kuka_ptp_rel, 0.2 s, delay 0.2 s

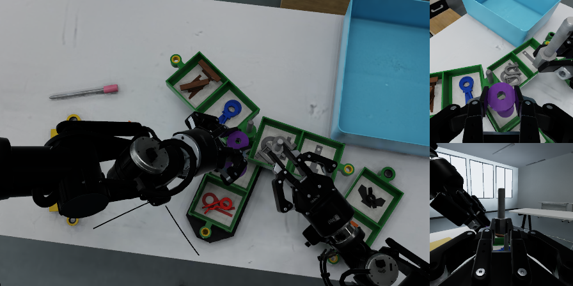R joints 25 -31 14 76 49 53 1, 384 -90 195, 66 72 19, 74 -68 0, 21. L joints -96 18 21 -94 -117 11 -18, 403 -18 173, 41 -53 -74, -78 -62 1, 39. Camera 174 -2 1019, 25 3 -97, 11 -99 0

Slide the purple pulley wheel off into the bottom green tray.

R: PTP_REL {A1 0.06, A2 -0.02, A3 -0.16, A4 0.00, A5 -0.02, A6 -0.03, A7 -0.03}
R: GRIP(0.0)
L: PTP_REL {A1 3.32, A2 -2.85, A3 1.43, A4 1.85, A5 0.79, A6 -2.29, A7 -2.33}
L: GRIP(0.0)
